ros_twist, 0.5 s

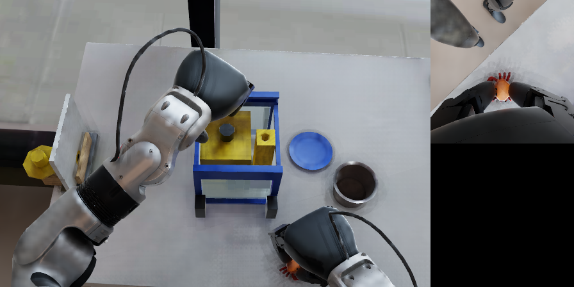R 225 -106 25, -5 16 -99, 72 69 8, 15, tips -14 75 126, -15 97 121, -50 42 51. L 377 9 167, 18 7 -98, 69 -72 7, 39, tips -4 51 122, -1 101 125, 41 35 57. Camera 6 4 773, 49 1 -87, 1 -100 -1

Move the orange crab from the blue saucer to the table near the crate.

right_twist: {linear: {x: 0.002, y: -0.001, z: 0.003}, angular: {x: 0.00, y: -0.02, z: 0.01}}
right_gripper: {position: 0.005}
right_thumb: {thumb_x: 0.000, thumb_y: 0.000, thumb_z: 0.000}
right_index: {index_x: 0.000, index_y: 0.000, index_z: 0.000}
right_middle: {middle_x: 0.000, middle_y: 0.000, middle_z: 0.000}
left_twist: {linear: {x: 0.004, y: -0.015, z: 0.000}, angular: {x: -0.02, y: 0.05, z: 0.03}}
left_gripper: {position: 0.045}
left_thumb: {thumb_x: 0.000, thumb_y: 0.000, thumb_z: 0.000}
left_index: {index_x: 0.000, index_y: 0.000, index_z: 0.000}
left_middle: {middle_x: 0.000, middle_y: 0.000, middle_z: 0.000}
